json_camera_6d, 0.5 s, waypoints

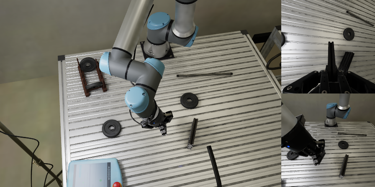R 90 134 1073, 33 39 86, 91 -35 -20, 22. Camera 1126, 0 -55 -84
{"arm": {"position": [0.090, 0.134, 1.073], "rotation": [-0.228, -0.853, 0.470, 0.915, -0.353, -0.196], "gripper": 0.022}}

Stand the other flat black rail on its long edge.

{"arm": {"position": [0.097, 0.161, 1.169], "rotation": [0.170, -0.969, -0.182, 0.960, 0.204, -0.194], "gripper": 0.010}}
